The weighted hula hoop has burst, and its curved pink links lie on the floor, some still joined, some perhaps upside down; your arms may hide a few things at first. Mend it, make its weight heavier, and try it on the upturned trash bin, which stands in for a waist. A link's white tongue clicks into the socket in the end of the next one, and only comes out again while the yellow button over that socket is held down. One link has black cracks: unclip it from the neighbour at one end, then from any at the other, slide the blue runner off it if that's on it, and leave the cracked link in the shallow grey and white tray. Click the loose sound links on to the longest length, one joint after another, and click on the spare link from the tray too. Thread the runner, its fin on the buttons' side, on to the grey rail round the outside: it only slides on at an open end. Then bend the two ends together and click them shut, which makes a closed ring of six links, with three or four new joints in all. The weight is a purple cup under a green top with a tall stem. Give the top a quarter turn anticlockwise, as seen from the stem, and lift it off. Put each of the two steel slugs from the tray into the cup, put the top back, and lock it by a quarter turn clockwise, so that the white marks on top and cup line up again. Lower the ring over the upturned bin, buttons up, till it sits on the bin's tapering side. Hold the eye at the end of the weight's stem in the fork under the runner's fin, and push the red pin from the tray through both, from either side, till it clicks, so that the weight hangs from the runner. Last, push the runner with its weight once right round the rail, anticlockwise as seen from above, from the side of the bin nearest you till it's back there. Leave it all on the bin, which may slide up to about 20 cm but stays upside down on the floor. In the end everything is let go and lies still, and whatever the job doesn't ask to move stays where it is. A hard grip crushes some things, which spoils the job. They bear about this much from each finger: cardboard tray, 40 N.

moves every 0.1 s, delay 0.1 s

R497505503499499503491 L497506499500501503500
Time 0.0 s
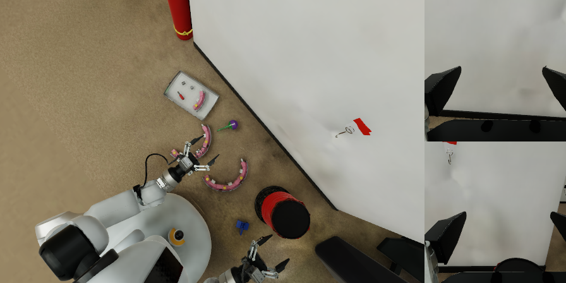C586 R556686172579495561561498421098e431677067 L495706263578500562562492422098e356690179

R495509506498498505491 L494512499499501506500
R489515512497496509484e520496477 L487522498499502511492
R486521516496495513489e528497470 L483528497499503514492e479482516
R487514514498495509493 L487520498499503510494e484486515
R489512513498496509489 L488519498499503509495
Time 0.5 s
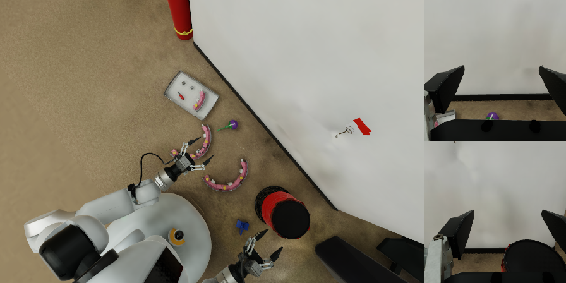C586 R552694178575510566566504425081e438676061 L489716262579515559560501420090e350685182

R487521515496495512490e526503484 L485527497499504513500
R488514515498495510493e533504480 L485525498499504512500
R487515516497495510489 L485524498499504511495
R486519517496495512490 L483529497498505513495
R488514514498495510493e521509496 L485525498498505512500
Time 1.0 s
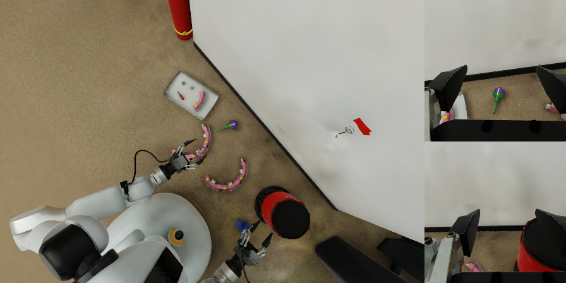C586 R546705185565531570570513429064e447679057 L482730260578534553552511415083e344679188

R489514514498495510489e525511495 L485524499499505511495
R486520516496494512491 L484528497499506512500
R489515515498496510494 L485526498498506511500
R489515515498496510489 L485526498498506511495
R487521517497494513490e524517506 L483529498498507512500
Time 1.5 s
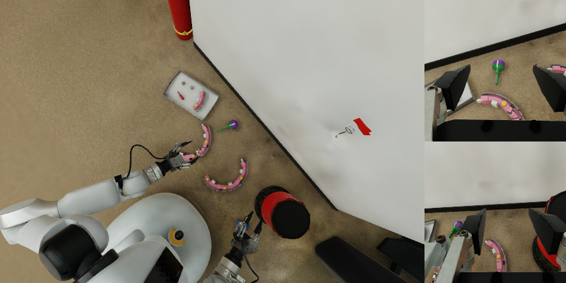C586 R541714191552545572572523434053e454684058 L476742259575549544542517411078e341674195

R490517514498495510493e529515502 L484526498498507511500
R491517514498495509489 L484526499499507511500
R486522516497495512490 L483530497498508511500
R490518514497496510493e526515508 L485526498498508510500
R490518514498495511489e533513505 L485526500498508510495
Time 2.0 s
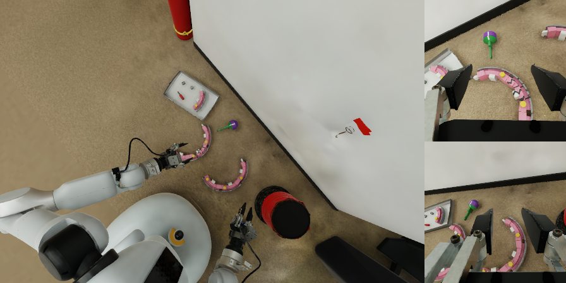C586 R534725200533559574570537439036e466693063 L467758257568566531523521405074e339669206

R488522515497494512490 L483528500497509510495
R491519513497496510493 L484526499497508509500
R490519513498495510489e548505501 L485527498498509509500
R487523515497494512491e555503502 L484530496497510509500
R492521512497495509494 L484527499497508508500
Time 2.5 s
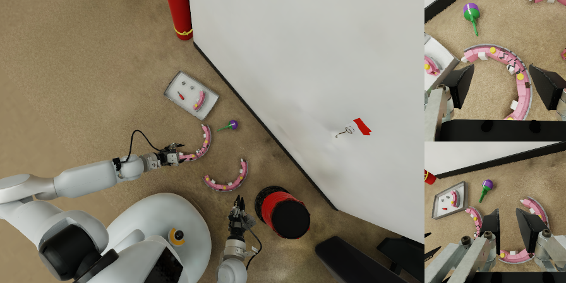C586 R527736207511567573566550444020e485698066 L460771256560578517504518402070e340667217

R492519514498495509490 L483527499497509509500
R487523515497494512490e542501511 L482530498496511509500
R492522512497495510493e541499510 L484526500497509508500
R492523513498496507495 L484527500497509507500
R486526516498497507500 L484529497495511507500
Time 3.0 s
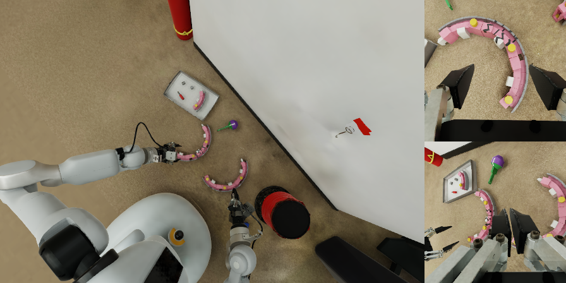C586 R522745214493570571561559448008e502699071 L453783254551586503488511401070e343667227

R485525515499497507500e520503515 L483527500496510507500
R486525516499498504496e523500512 L486523501497509506500
R488528515 L487522499496508505500
R482528518 L487522500496508505500
R489519511e514500510 L491514501498505503500
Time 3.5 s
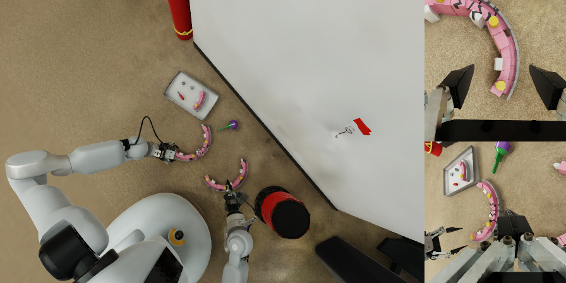C586 R513759224486570570559563449000e508702079 L445797252540591487468500405070e348670234

R490519511e520498510 L495508502500503502500
R489525515 L495507499499503502500
R482529518 L496507499499502501500
R488520511e507503514 L497504500
R490520511e510502514 L499502499
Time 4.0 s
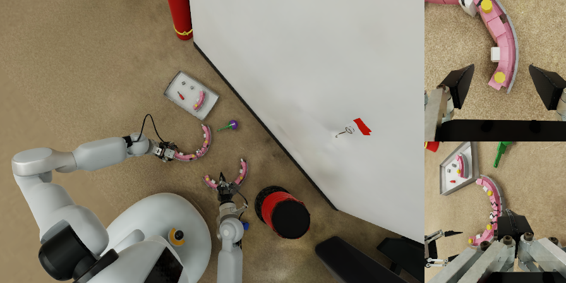C586 R507769231485570570558563449000e510705087 L443800253538591485465499406070e350671236

R489525515
R482529518
R489521511
R491518509
R493518511
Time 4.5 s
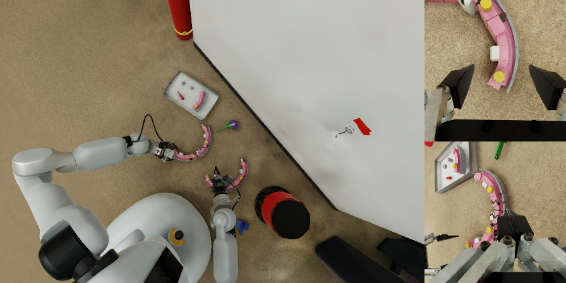C586 R501780238486570570559563449000e510708095 L443801253538591485465499406070e350671236

R489518511e500504515
R493515508e502502512
R494512507
R496508506
R497507504
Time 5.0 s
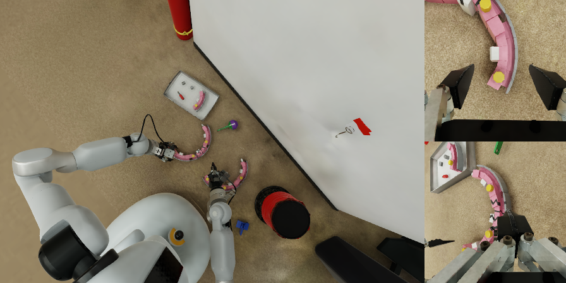C586 R497786242486570570559563449000e509710101 L443801253538591485465499406070e351672236

R498506504
R497506504
R497506504
R497506504
R498505503
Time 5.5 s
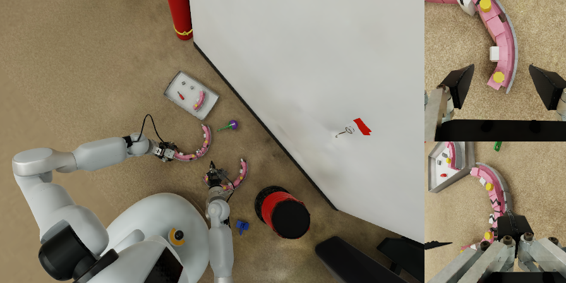C586 R495789244486570570559563449000e508711103 L443801253538591485465499406070e351672236

R500503502e505499503
Re506499502
hold
R501501499
hold
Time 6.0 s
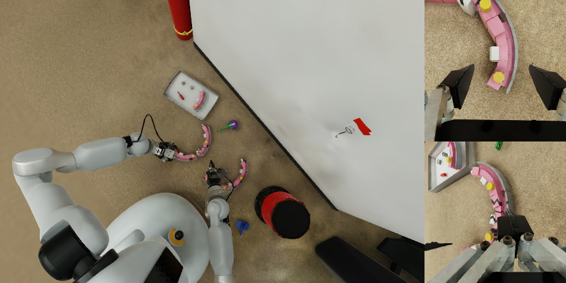C586 R495790245486570570559563449000e508711104 L443801253538591485465499406070e351673236

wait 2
L501505498
L502510496
L505519494499499501500
L507523494
L505517496
L503514498
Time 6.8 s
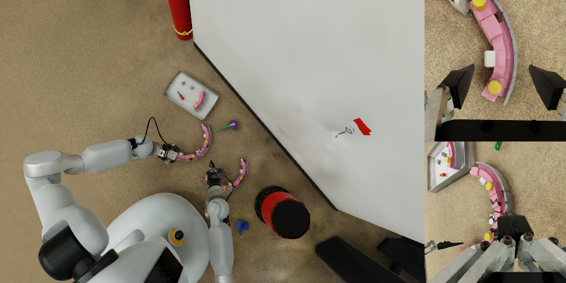C586 R495790244486570570559563449000e509711104 L446808250537591484465498406070e354678234

L505513500
L505513498
L504511498
L502507500
L502505500
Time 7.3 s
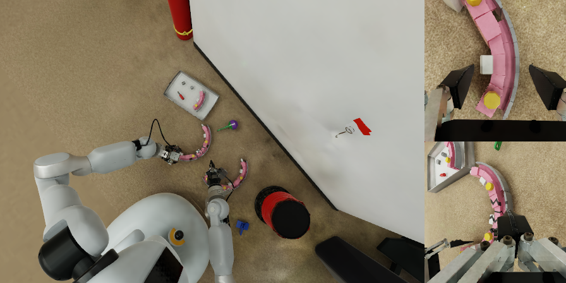C586 R495790244486570570559563449000e509711104 L448814249537591484465497406070e357683232

L502506501
L503507499
L503506500
L502505500500499500474
L501503501500499500474
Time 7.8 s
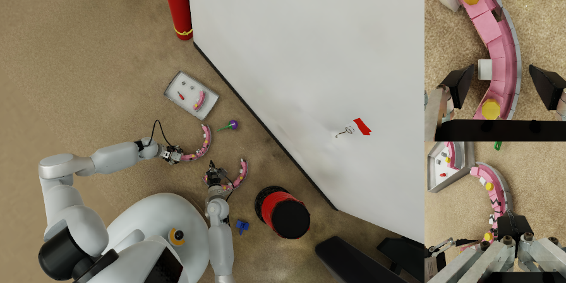C586 R495790244486570570559563449000e509711104 L449817249537591484466497406062e359686231

L500502501500499500460
L501501501500500500473
L500500501500500500475
L500500501501500500475
L500500500501499500475
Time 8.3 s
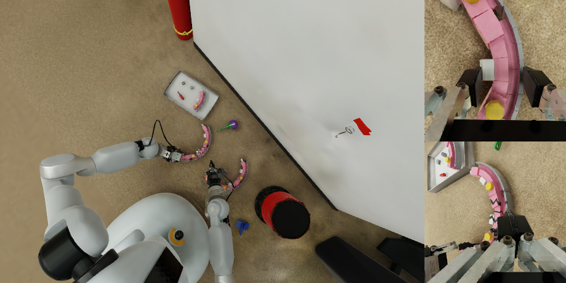C586 R495790244486570570559563449000e509711104 L449817249537591484466497406047e360686231

hold
hold
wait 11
R502505505
R503510511500500501500 L500499500499501500490
R504516518 L500497499
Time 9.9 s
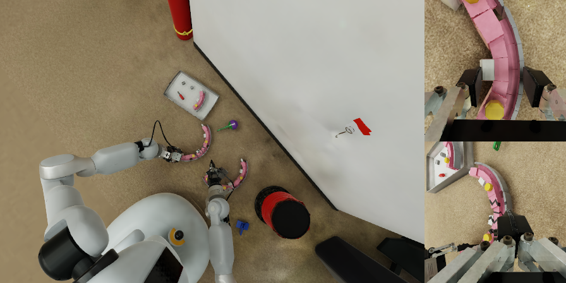C586 R496791247486570570558563449000e509711107 L449817248537592484467497406047e359686231

R504520521 L501495500498500501490
R504517515 L506495495
R503512509 L512496491
R502506503e508498507 L519497483
R500501502e509497504 L522498478
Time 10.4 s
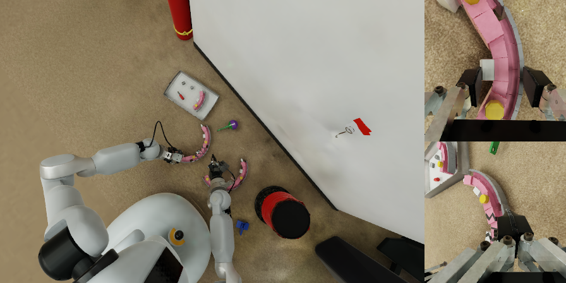C586 R497798253485570570558564449000e508712115 L451816245535592483467495406047e360687230

L518497483
L515497487
L514498490
L515498488
L513498489
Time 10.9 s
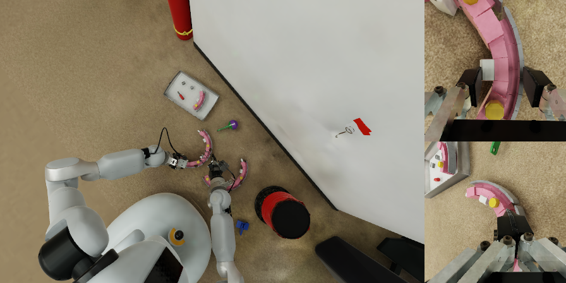C586 R497798253485570570558563449000e511711116 L457816237535592483467495406047e362690228

Re508497502 L510498493
Re510497502 L509499495
L509499495
L509499494
L508500493
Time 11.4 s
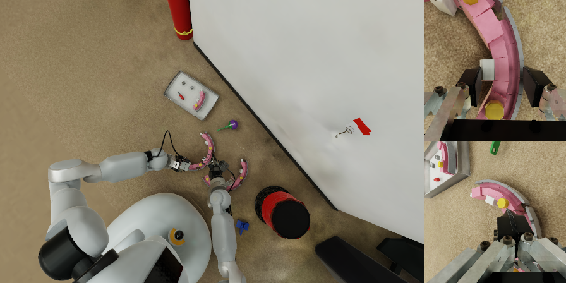C586 R497798253485570570558563449000e512710116 L460817234536592483467495406047e363691227

L507500495
L505500497
L503500499
Re508497502 L503500499
Re507497501 L503500499
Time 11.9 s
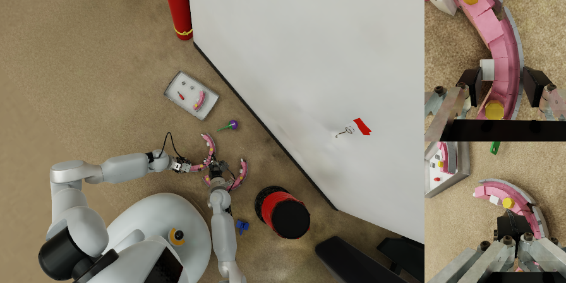C586 R497798253485570570558563449000e513710116 L461817233536592483467495406047e363692226

L502500500
hold
hold
hold
R498504504
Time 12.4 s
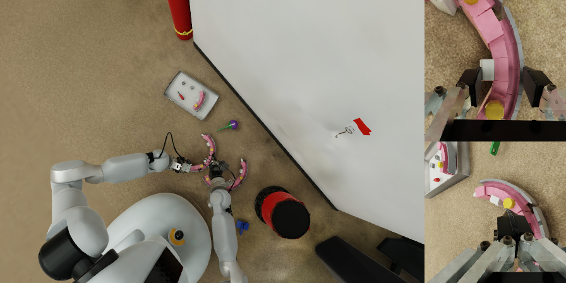C586 R497798253485570570558563449000e514710118 L462817233536592483467495406047e364692226

R498507509
R496510516
R496514519
R498515514
R501516507
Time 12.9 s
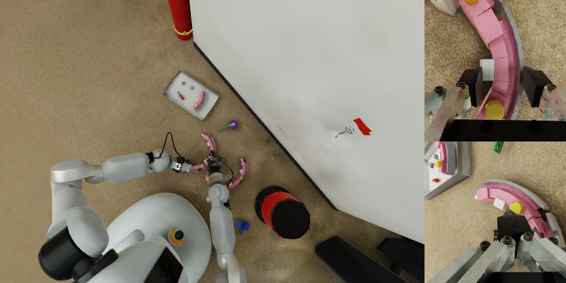C586 R495803260485570570558564449000e512710125 L462817233536592483467495406047e364692226

R502514502
R501511501e505497509
R501507500e507497507
R502506499
R502504498 L500500499
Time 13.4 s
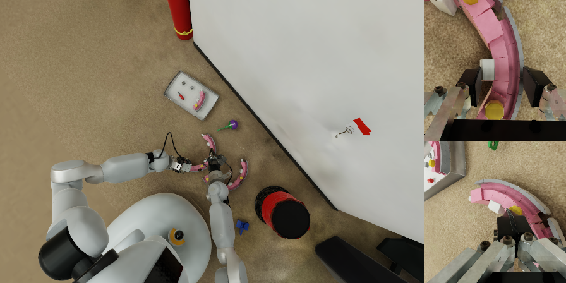C586 R495807262485569570558564450000e512710129 L462817233536592483467495406047e363692226

R502504497
R502504497 L499500495
R502504497 L498499492
R502504497 L497499488
R502503497e508497502 L497499486
R501503497e509497502 L497499486
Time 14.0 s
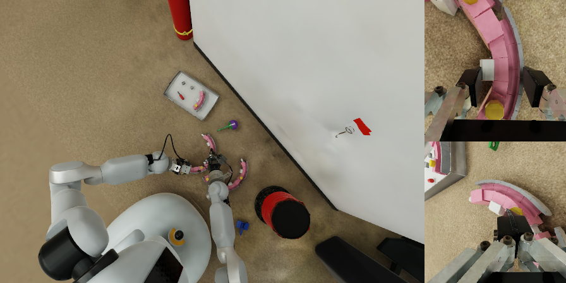C586 R495807262485569571558564449000e512710130 L461817230536592483466495406047e363692225

R502503497 L498499487
R502503497 L498500490
R501503497 L498500491
R501503497 L498500494
R501503497 L498500494
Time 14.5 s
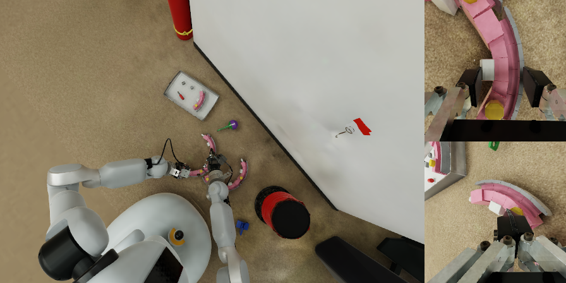C586 R495807262485569570558564450000e513709131 L460816225536591482466495406047e361692223

R501503497 L498500493
R501503497e508497502 L498500492
R501503497e508497502 L498500495
R501503497
R502502498
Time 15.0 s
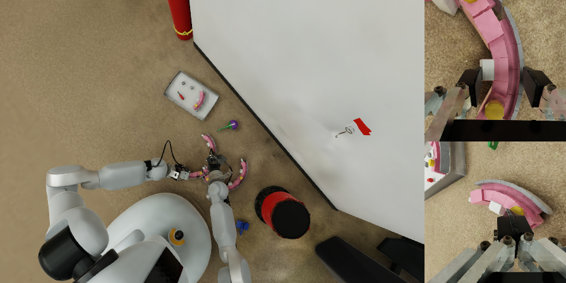C586 R495808261485570570558563449000e515708131 L460816223536591482466495406047e360691222

R499498501
R499498502
R500497503
R500496503
R499496504
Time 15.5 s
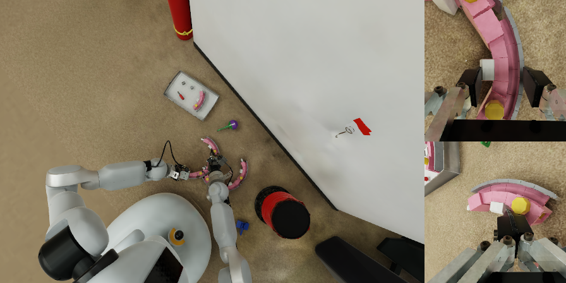C586 R496809260486571569558563448000e515708131 L460816223536592482466495406047e360691222

R498496504
R498497503
R498498502
R498498502
R498499501
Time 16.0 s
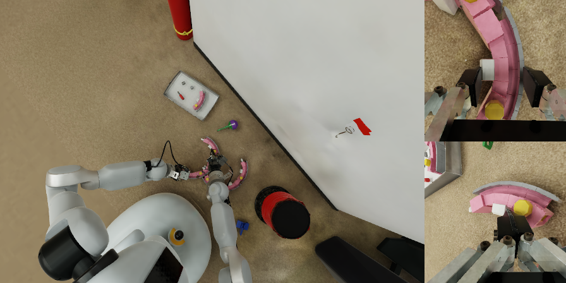C586 R496808261485570570558563449000e515708131 L460816223536592482466495406047e360691222

hold
hold
hold
R500496500
R500491500
R498486493498499501500
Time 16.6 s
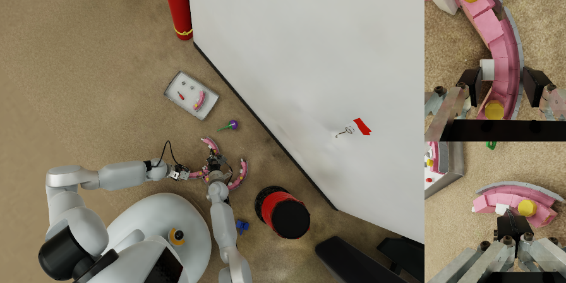C586 R495807261485570570558563449000e516708130 L460816223536592482466495406047e360691222

R497483487495499502500
R493484478491499502500
R487485473488498503500
R489490482493498502500
R491492481493498502500
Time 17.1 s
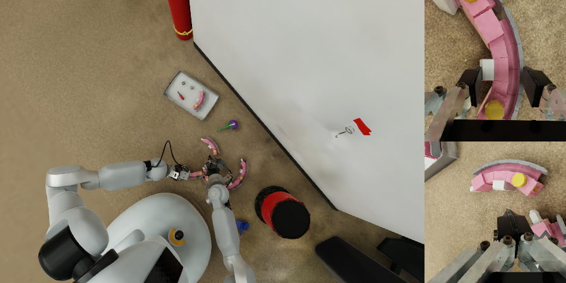C586 R492801251481579559557557441000e520707124 L460816223536592482466495406047e360691222

R489496468487498502500
R491494475490498502500
R488492478491498503500
R491495471488498502500
R491495475490498502500
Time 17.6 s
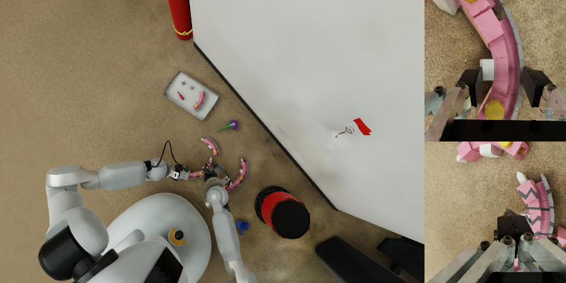C586 R486799236476589539558545432000e522706121 L460816223536592483466495406047e360691222

R492495481492498502500
R495497482493499501500e509496502
R497497486494499501500e510495503
R499498488495499500500
R498499491496499500500
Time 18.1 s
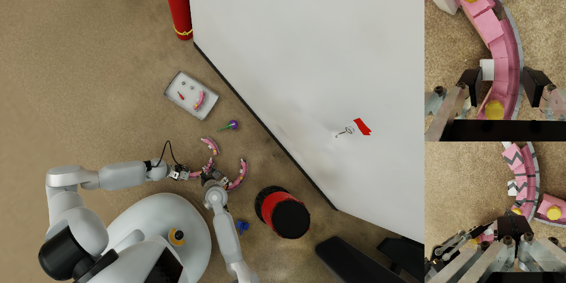C586 R483798228473592528558538428000e525705121 L460816223536592483466495406047e360691222

R498499493
R498499494498499501500e509495503
R498499492497499501500e510494504
R502500493497499499500
R499499492497500500500
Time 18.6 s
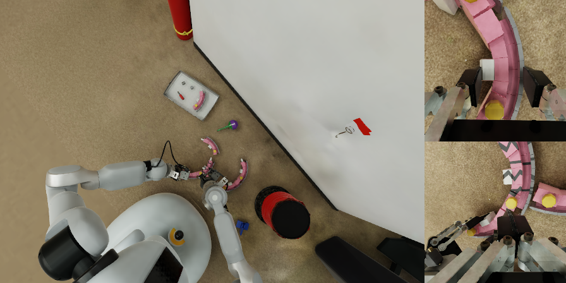C586 R482797225472593523559536427000e527704122 L460816223536592483466495406047e360691222

R499499495
Re505497502
R502501499e505497502
R503501499
R502501499
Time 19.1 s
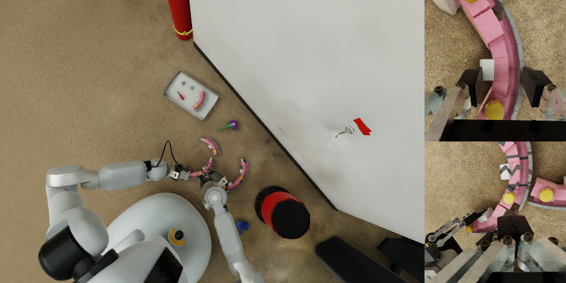C586 R481797224471593521558535427000e528703123 L460816223536592483466495406047e360691222

R502501499
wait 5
R499505502
R498510503
R495516505
R494520505499500499500
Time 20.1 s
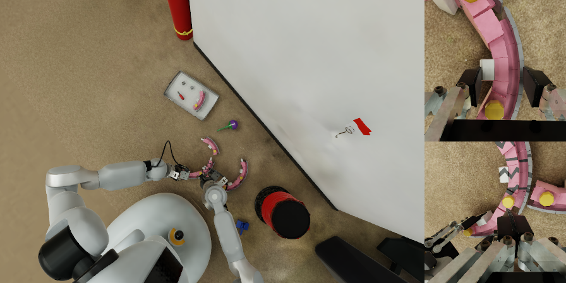C586 R481800226471593522558535427000e527703125 L460816223536592483466495406047e360691222

R495520502
R496517500
R498514499e501499507
R497511499e502498507
R500508499
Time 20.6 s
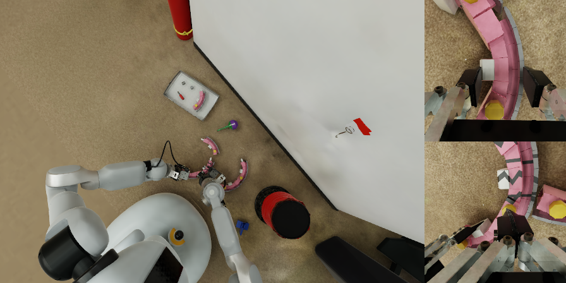C586 R479808227472594521558534426000e525704128 L459816223536592483467495406047e360691222

R500506498
R500504498
R501503498
R501503498 L499499499
R501503498 L496499498
R501504497e505497504 L492498497
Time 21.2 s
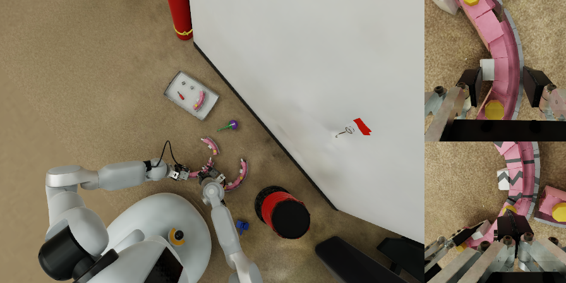C586 R479808227471593521558535426000e525704129 L459816223536592483467496406047e359691222

R502504497e505496504 L489498497
R504504497 L488499496
R504504497 L489499496
R503503496 L490500496
R503503496 L490500498
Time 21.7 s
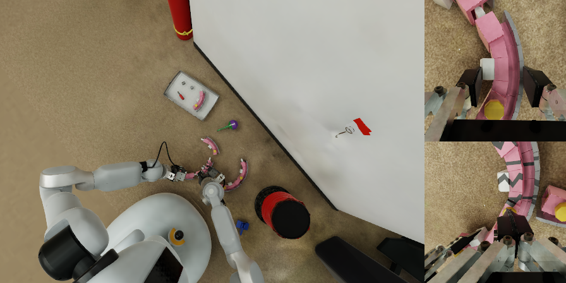C586 R478808227471593522558535427000e526703130 L455815221537591482466495406047e357688221

R503503497 L492501500
R503503497 L492501500
R503503496 L492501500
R503503496 L491501500
R503503497 L494501501
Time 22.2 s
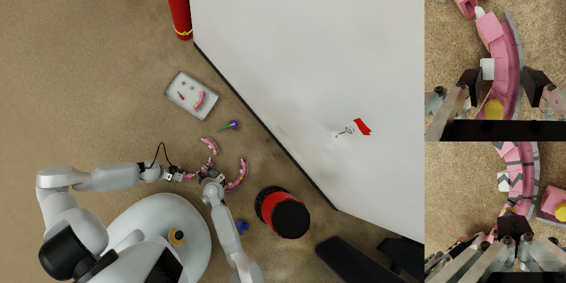C586 R478808227471593522558535427000e526703130 L452815221537591482466495406047e355687221

R503503497 L497501501
R503503497 L498501501
R503503497 L498501501
R503503497 L498501501
R503503497 L498501501
R503503497 L498501500
R503503497
R503503497
R503503497
R503503497
R503503497
R503503497
R503498497499500499514
R504494497499499499506
R511488497501497497518 L500500500500500500514
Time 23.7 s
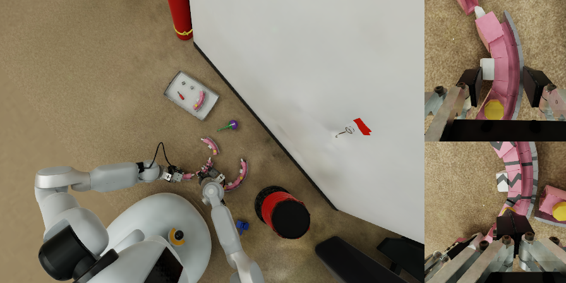C586 R479808226472594521559533426006e528702129 L451815221536592483467495406047e355686221

R518483498503495496514
R525486500505493494529 L500500500500500500518
R529490502507491493521 L500500500500500500510
R524493500505492494513 L500500500500500500505
R526495499504492494521 L500499500
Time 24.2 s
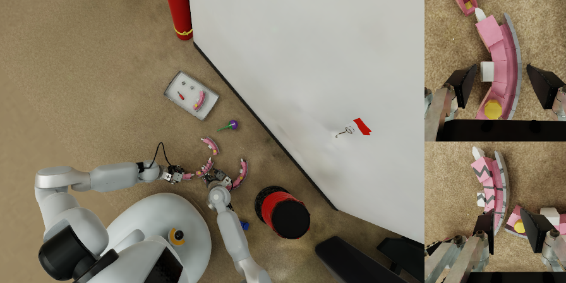C586 R495804224482595524570530435036e535698125 L451815221536592483467495406065e355686221

R527494502506490493518 L499498501
R530496500505491493512 L499497501
R528496499504491493516 L497491503
R530495500505491492513 L496484504
R529496499504491493509e519482499 L495482505500501500500
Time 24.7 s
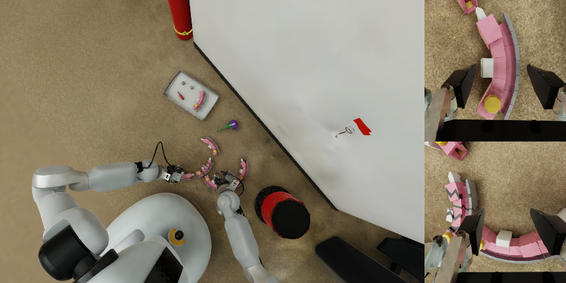C586 R509802224490595529582524449061e542693122 L450813221536592482467495406065e354684222

R528496499504491493500e519481501 L501482510500503499500
R532496501504491491500 L506482515500505500500
R530497498503492492500 L509482518501505500500
R527497499503492493500 L518487523501506499500
R530497499503491492500 L524494525501508499500
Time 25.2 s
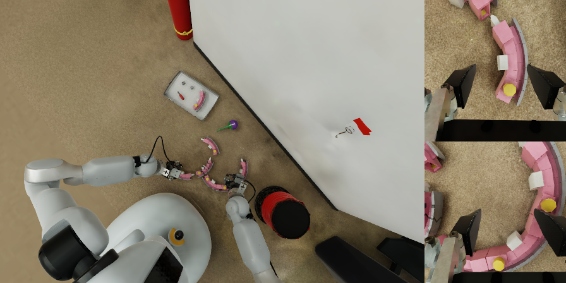C586 R527801223501594535593512465066e550684121 L452804228534592480459495409065e354680230

R530498499503491492500 L527497529501509500500
R524498499502494494500 L526498528501509500500
R517499499501496496500 L527498529501508499500
R513498501502495496500 L526499527500508500500
R508498501501497498500 L517500516500505500500
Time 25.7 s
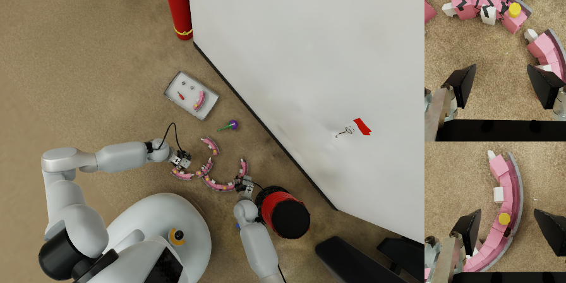C586 R540800222509592539597501476066e554680119 L465803242531592475445496416065e364685239

R501499500 L518499517501505499500
R497499501501499500500e504494505 L521500519500508500500
R497499501e504494506 L529498528500509499500
R496499502 L518499519500505500500
R495498503 L516501517500505500500
